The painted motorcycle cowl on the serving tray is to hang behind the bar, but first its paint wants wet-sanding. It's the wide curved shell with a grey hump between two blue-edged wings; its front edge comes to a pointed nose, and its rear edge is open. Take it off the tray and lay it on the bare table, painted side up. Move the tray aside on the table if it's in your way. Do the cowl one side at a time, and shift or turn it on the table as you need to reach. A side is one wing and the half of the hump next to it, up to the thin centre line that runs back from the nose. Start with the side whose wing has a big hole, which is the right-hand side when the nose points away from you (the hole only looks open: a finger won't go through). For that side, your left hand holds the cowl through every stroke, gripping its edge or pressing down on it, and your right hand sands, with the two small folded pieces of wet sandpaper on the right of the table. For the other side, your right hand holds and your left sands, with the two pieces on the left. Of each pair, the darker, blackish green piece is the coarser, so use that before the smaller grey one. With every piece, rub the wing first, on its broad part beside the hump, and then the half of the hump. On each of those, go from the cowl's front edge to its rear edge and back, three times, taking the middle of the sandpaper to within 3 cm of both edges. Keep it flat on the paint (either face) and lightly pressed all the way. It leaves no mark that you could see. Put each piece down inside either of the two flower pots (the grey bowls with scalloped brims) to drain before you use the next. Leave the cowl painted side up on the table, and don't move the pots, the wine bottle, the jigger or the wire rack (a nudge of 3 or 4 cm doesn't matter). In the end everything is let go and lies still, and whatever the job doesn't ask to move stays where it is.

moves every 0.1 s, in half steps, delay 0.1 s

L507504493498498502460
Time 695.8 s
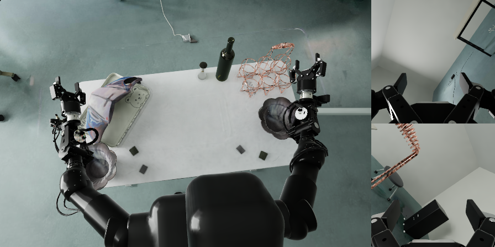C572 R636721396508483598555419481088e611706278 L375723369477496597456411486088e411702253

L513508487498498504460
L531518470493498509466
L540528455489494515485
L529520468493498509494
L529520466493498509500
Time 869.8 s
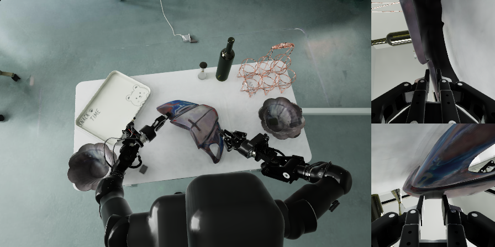C572 R548772322432542560427466441026e629703260 L483775345564521574524403506015e432727248

R495518494 L501520490496502506490
R494512498 L501520490496502506490
R494510498 L501520490496502506490
R496508498 L501520490496502506490
R496508498 L501520490496502506490
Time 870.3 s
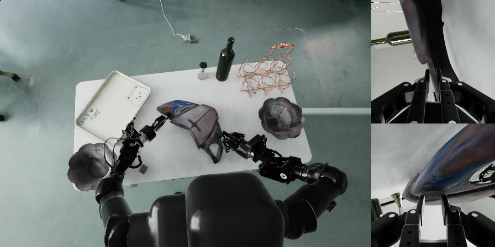C572 R547775322432543560427466441026e628706259 L483775345564521574524403506015e432727248

R498506496 L501520490498502506490
R498506496e501508490 L501520490498502506490
R499506494e501508490 L501520490496502506490
R500506494 L501520490496502506490
R501506492 L501520490496502506490
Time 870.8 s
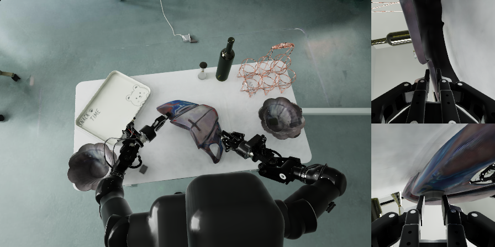C572 R546775322432542560427466441026e627707258 L483775345564521574524403506015e432727248

R501506492 L501520490496502506490
R500506494 L501520490496502506490
R500506494 L501520490496502506490
R500506494 L501520492498502506490
R500506494 L501520490498502504490
R500506494 L501520490496504506490
R500506494 L501520490496504506490
R500506494 L501520490496502506490
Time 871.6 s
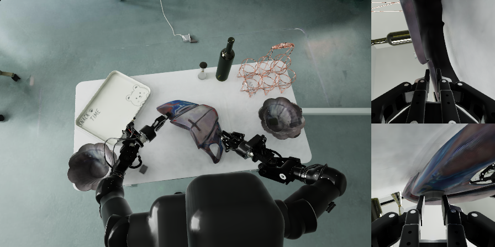C572 R546775322432542560427466441026e627707258 L483775345564521574524403506014e432727248

R500506494 L501520490498502506490
R500506494 L501520490498502506490
R500506494 L501520490496502506490
R500506494 L501520490496502506490
R497502492498494502490 L501520490496502506490
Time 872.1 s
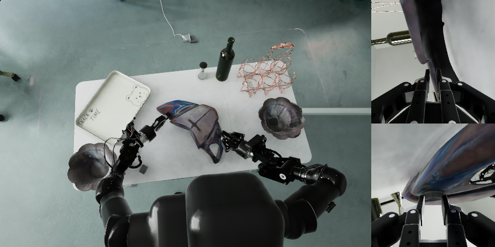C572 R546775322432542560427466441026e627707258 L483775345564521574524403506014e432727248

R491496487498490504490 L501520490496502506490
R487494485502488498490 L501520490496502506490
R485494487508488495490 L501520490496502506490
R483494487509488493490 L501520490498502506490
R481494486507490493490 L501520490498502506490
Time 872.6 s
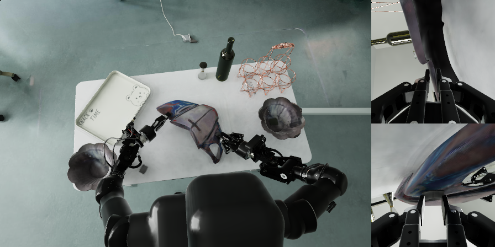C572 R545775320429542556431469435026e628706259 L483775345564521574524403506014e432727248

R479492484506488495490 L501520490496502506490
R481494484506488497490 L501520490496502506490
R483494487504488496490 L501520490496502506490
R483494487504488494490 L501520490496502506490
R481494484504488496490 L501520490496502506490
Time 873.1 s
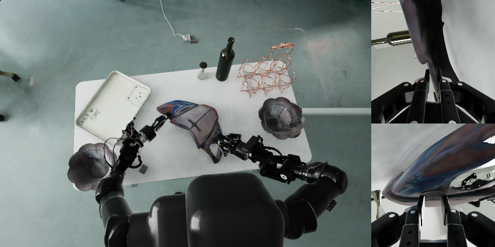C572 R541774317426543552436476427026e628705260 L483775345564521574524403506014e432727248

R483494487504488496490 L501520490496502506490
R483496487502488498490 L501520490498502506490
R483494487502488498490e500502498 L501520490498502506490
R485496487502488498490 L501520490496502506490
R485496485502488500490 L501520490496502506490
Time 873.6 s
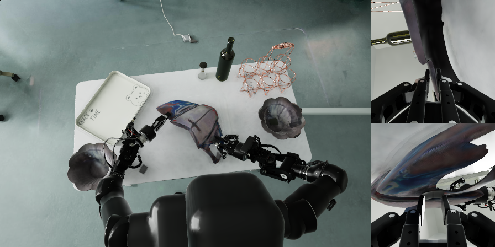C572 R537773314422544545443480421026e627705261 L483775345564521574524403506015e432727248

R487496487502488500490 L501520490496502506490
R487496487502488498490 L501520490496502506490
R485496487504488496490 L501520490496502506490
R485496485504488496490 L501520490498502504490
R485496483504488496490 L501520490498502504490
